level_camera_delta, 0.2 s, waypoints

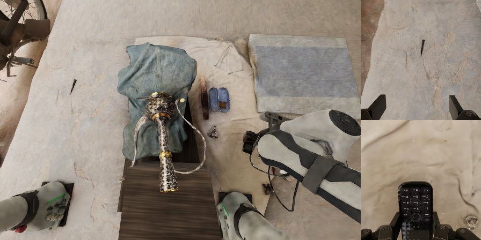R 342 620 11, -7 99 -11, 94 3 -34, 46. L -718 294 89, 3 88 47, 100 -1 -4, 88. Camera 685, -2 98 20, 100 2 0

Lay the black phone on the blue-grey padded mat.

R505493497498501497460
